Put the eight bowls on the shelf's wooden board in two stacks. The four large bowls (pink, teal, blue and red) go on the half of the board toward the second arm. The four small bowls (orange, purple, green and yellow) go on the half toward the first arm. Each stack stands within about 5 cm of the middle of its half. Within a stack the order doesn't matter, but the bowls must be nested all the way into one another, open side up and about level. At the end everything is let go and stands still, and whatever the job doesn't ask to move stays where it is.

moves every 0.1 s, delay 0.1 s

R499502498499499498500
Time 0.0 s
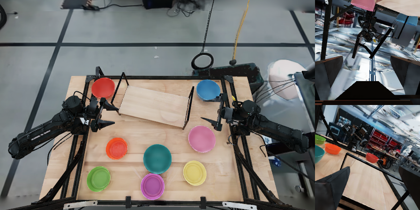C566 R558679324402497517517455588080 L448683317600505492506530595080

R496506491497496494500
R494513482494493487500
R493520473492489480500
R495525465492487474500
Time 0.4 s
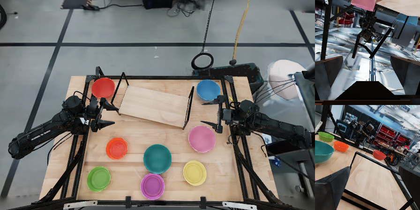C566 R556682319401510510505459591080 L448683317600505492506530595080

R499528458494485469500
R506531455497484465500
R514531455501483464500
R520528456506482465500
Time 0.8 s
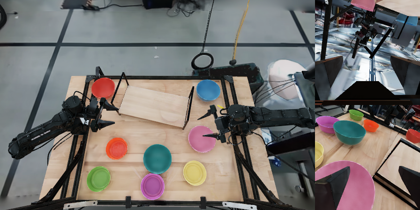C566 R557695300419557485465474590080 L448684317600505492506530595080

R526524461511482467500
R528519468514483470500
R528515476515485474500
R524511483514487480500
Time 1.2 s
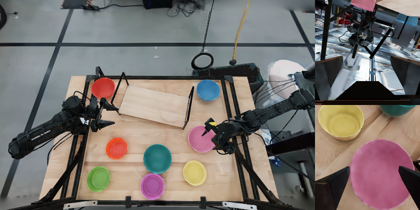C566 R566703287452586482437481576080 L448684317600505492506530595080

R518507489512490486500
R511504494508494492500
R505501498503498497500
hold
